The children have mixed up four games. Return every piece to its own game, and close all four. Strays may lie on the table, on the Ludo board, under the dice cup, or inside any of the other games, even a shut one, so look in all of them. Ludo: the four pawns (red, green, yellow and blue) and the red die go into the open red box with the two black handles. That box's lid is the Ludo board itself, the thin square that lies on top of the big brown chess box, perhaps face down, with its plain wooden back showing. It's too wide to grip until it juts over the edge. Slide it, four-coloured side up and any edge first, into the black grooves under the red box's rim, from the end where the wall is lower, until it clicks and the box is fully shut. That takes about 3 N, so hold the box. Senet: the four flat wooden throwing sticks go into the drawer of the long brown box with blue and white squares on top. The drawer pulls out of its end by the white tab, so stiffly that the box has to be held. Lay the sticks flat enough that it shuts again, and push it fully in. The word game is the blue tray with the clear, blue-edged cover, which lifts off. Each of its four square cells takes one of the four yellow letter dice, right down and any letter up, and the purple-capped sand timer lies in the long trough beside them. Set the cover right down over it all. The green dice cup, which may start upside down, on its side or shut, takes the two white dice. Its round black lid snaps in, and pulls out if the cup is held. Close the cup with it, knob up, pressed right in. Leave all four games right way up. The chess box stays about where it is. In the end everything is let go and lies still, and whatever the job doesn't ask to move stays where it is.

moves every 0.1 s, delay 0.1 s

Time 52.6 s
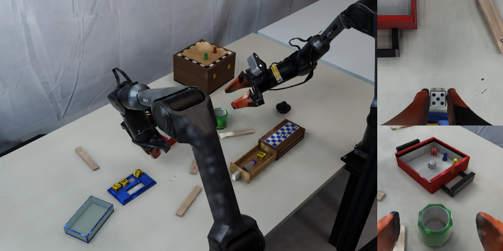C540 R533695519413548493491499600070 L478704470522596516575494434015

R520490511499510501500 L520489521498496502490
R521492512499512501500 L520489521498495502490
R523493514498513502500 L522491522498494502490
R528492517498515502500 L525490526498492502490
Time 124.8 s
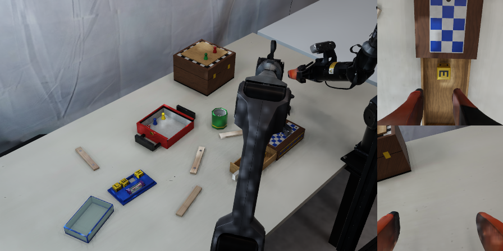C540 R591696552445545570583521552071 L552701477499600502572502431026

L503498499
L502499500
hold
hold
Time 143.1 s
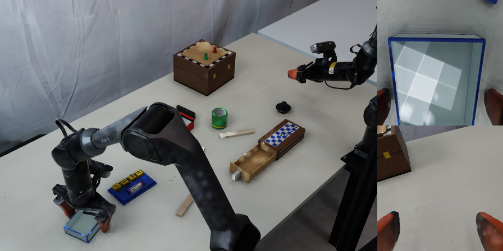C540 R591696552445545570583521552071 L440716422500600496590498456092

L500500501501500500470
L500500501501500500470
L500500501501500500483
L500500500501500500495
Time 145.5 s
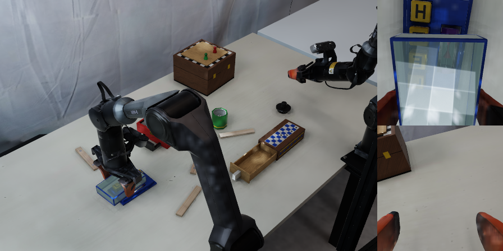C540 R591696552445545570583521552071 L458708444500600497574498433068

L512492517500506501500
L508492513500504501500
L505496509
L503500505
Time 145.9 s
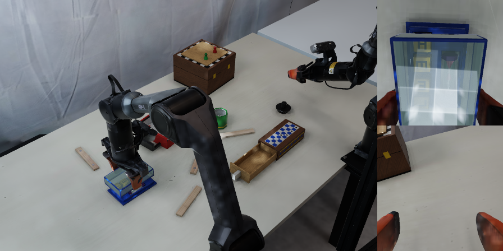C540 R591696552445545570583521552071 L462707449500600498570499428068

L502503504499501501500
L502505504
L502505504
L502506503500501501500
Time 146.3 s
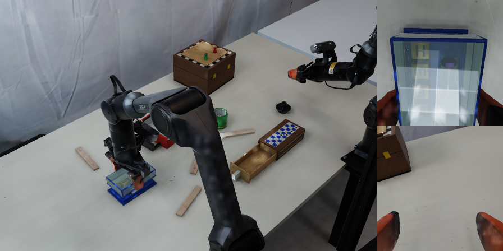C540 R591696552445545570583521552071 L463709450500600498569498428068

L501503502
hold
hold
hold
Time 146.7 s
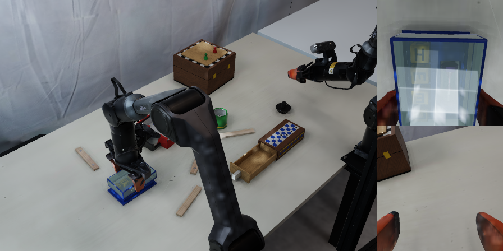C540 R591696552445545570583521552071 L464710450500600498569499427068

hold
hold
hold
L498499500
L498499500
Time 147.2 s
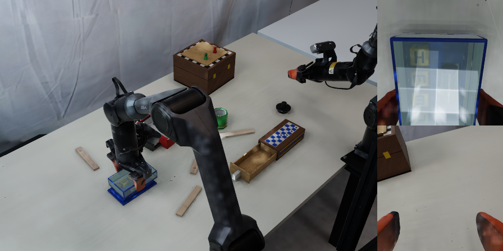C540 R591696552445545570583521552071 L464710450499600498568499427068

L498499500
L498499501
hold
hold
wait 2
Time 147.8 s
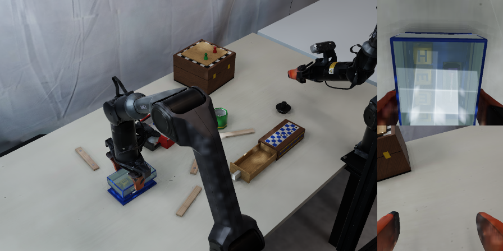C540 R591696552445545570583521552071 L463710451499600498568500427068

L501503497
L502505495498500501500
L502507494
L502509495
L502507497
L502505498
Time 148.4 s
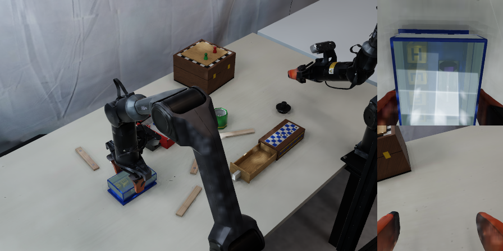C540 R591696552445545570583521552071 L464711449498600497568499427068

L502503498
L502503498
L502504499
L501505499
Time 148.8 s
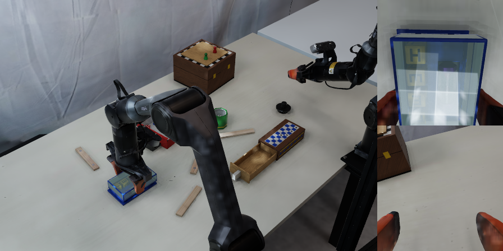C540 R591696552445545570583521552071 L464712449498600496569499427068

L500505500
L500505500
L500505500
L500505500
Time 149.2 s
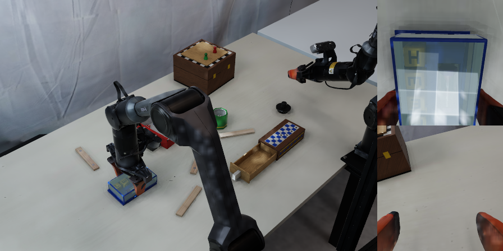C540 R591696552445545570583521552071 L464713449498600496568499427068

L500506500
L500507500
L501507499
L501507499
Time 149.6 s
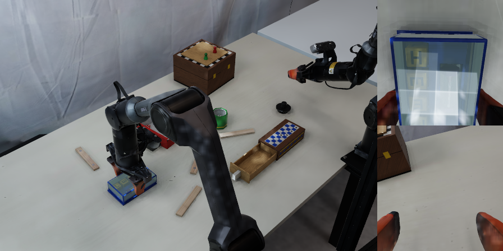C540 R591696552445545570583521552071 L463713450497600497568500427068

L501507498
L502506498
L502503498
L502502498
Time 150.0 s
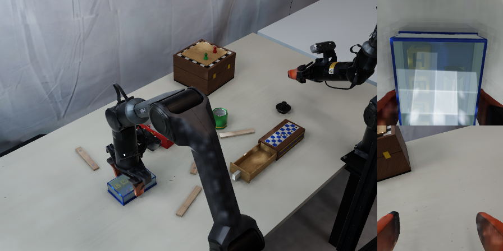C540 R591696552445545570583521552071 L463715450497600497568500427068

L502501498
L502501498
L502501498
L501501498
L502501498
L502501498
L501501499
L501501499
L501501499
L501501499
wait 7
L501501499500500500521
L501501499500500500521
L499499501500500500512
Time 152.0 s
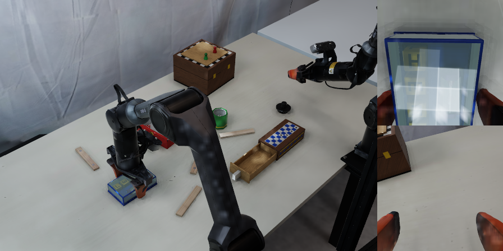C540 R591696552445545570583521552071 L464716449498600496568498427081

L496496504
L495496505
L495496505
L497497503
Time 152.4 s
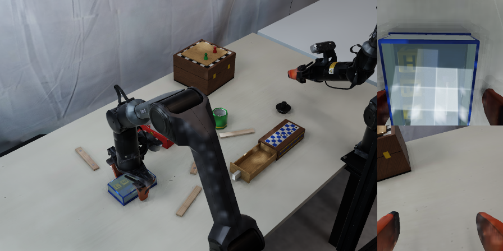C540 R591696552445545570583521552071 L464716449498600496568498427088

L498499501
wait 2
L499486500
L500472500
L497464502502495501500
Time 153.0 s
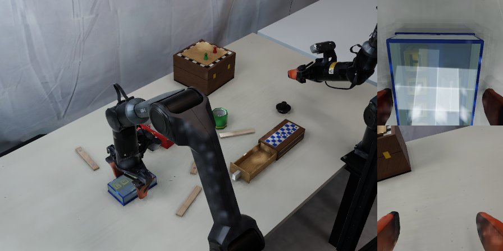C540 R591696552445545570583521552071 L464714449498600496568498427088

L492461504503491501500
L487472509505484502460
L484483511505478502460
L482491513506475502463
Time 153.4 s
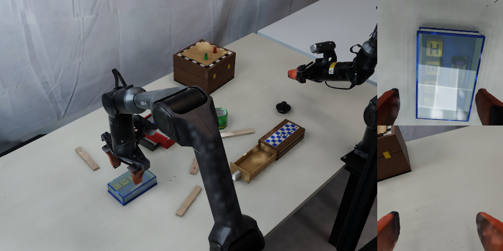C540 R591696552445545570583521552071 L461705452497600498575501434064

L482496514507474501482
L482500514507474500493
L482501515507474500500
L481501517508474500500
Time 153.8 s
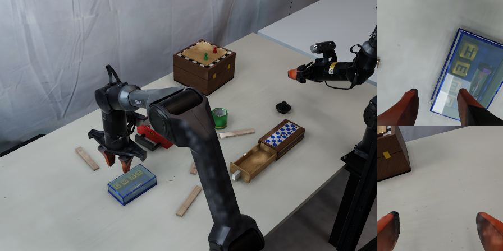C540 R591696552445545570583521552071 L456703457495600502590506456037

L480500518508474501500
L479500518509474501500
L478499518510474500500
L478499519510474500500
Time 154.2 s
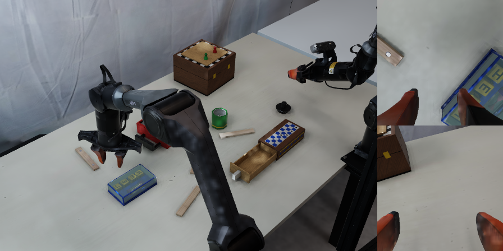C540 R591696552445545570583521552071 L450704462493599507598509482036

L478499519510474500500
L478499519510474500500
L478499519511474500500
L477498519511474499500
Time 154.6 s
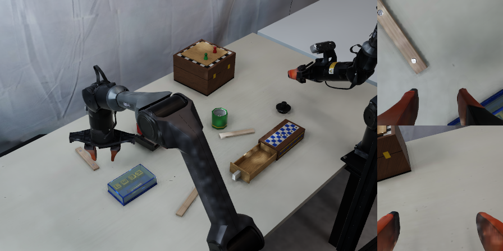C540 R591696552445545570583521552071 L443704468490599512599509510036

L477498519512475499500
L483498514509482500500
L485498512508484500500
L486497512508485500500
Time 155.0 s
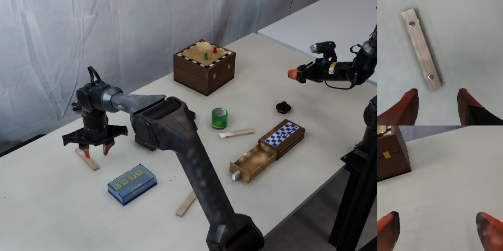C540 R591696552445545570583521552071 L437704472487598518594506534036

L485497512508485500500
L487497510507488500500
L489497509507490500500
L489497509507491500500
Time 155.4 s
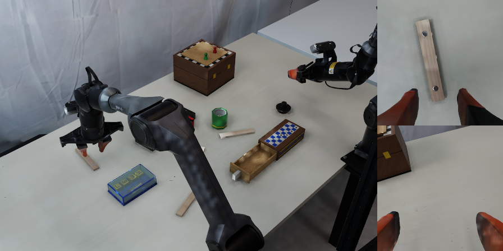C540 R591696552445545570583521552071 L434705475485597520589504546036

L489497509507490500500
L488496509507490500500
L489496509506490500500
L491496507505493500500
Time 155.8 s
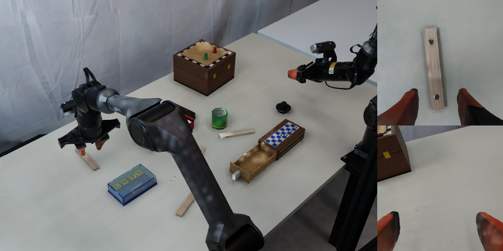C540 R591696552445545570583521552071 L432705477484596523584501554036

L494497505504495501500
L495497503503497501500
L496497503503498501500
L496497503503498501500
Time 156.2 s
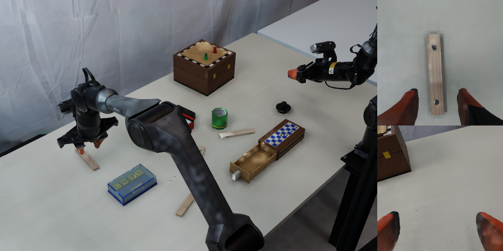C540 R591696552445545570583521552071 L431704478483596524582500557036

L496497503503498501500
L497498502
L498499501
hold
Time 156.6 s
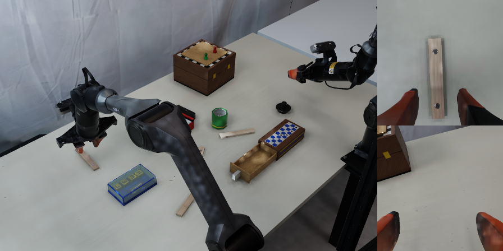C540 R591696552445545570583521552071 L430704478482595526581500558036

hold
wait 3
L499508502500499500500
L498517505500497500500
L498516504
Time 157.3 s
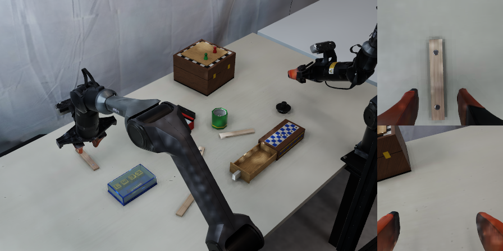C540 R591696552445545570583521552071 L429705479482595526580499559036

L498520503
L497519503499499500500
L496519503
L497516503499499501500
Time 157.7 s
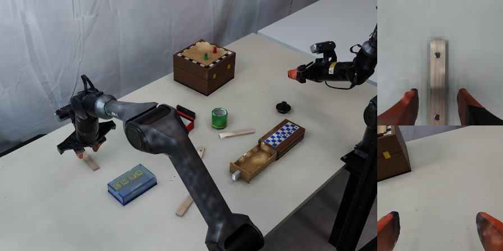C540 R591696552445545570583521552071 L428710479482595526578498562036

L497512504
L497510504
L498510504
L498510505
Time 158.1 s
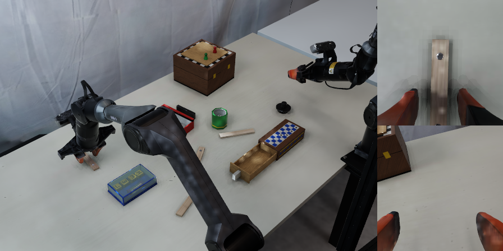C540 R591696552445545570583521552071 L428714479482595526577498564036

L498509505
L499506505
L500503504
L500501504
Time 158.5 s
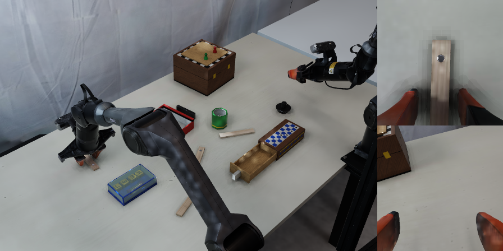C540 R591696552445545570583521552071 L427717480482595525577498564036

L500501503
L500501503
L501501503
L501501503
L501501502
hold
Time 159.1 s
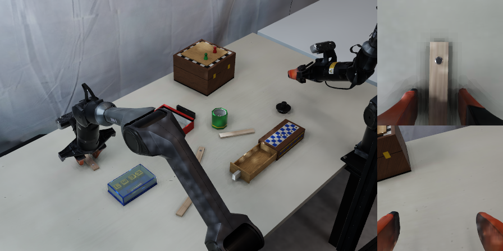C540 R591696552445545570583521552071 L427717481481595525578499563036

hold
hold
L500501500500500500473
L500500500500500500473
